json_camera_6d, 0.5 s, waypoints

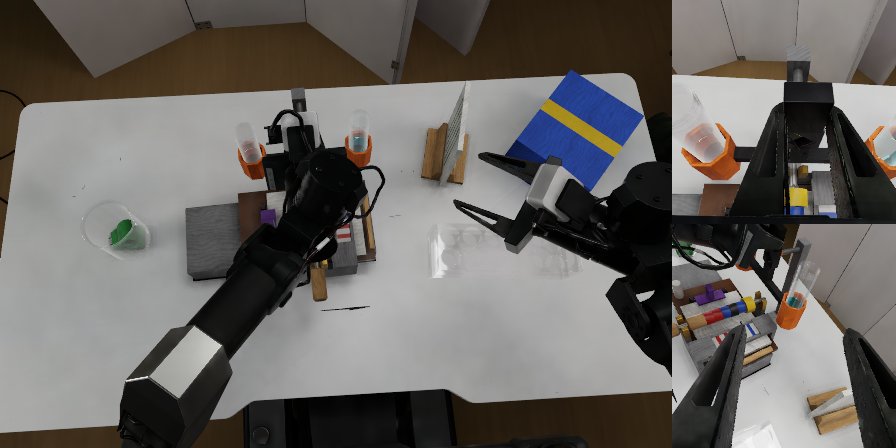R 163 -49 608, -82 -42 39, 47 -88 4, 56. L -45 -124 714, -10 -78 62, 99 -11 2, 26. Camera 895, 0 -30 -95
{"right": {"position": [0.163, -0.049, 0.608], "rotation": [-0.329, -0.223, -0.918, 0.474, -0.879, 0.043], "gripper": 0.056}, "left": {"position": [-0.045, -0.124, 0.714], "rotation": [-0.053, -0.619, -0.784, 0.994, -0.111, 0.020], "gripper": 0.026}}

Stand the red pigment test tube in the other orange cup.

{"right": {"position": [0.163, -0.049, 0.607], "rotation": [-0.329, -0.223, -0.918, 0.474, -0.879, 0.044], "gripper": 0.056}, "left": {"position": [-0.049, -0.147, 0.722], "rotation": [-0.050, -0.620, -0.783, 0.993, -0.112, 0.025], "gripper": 0.000}}
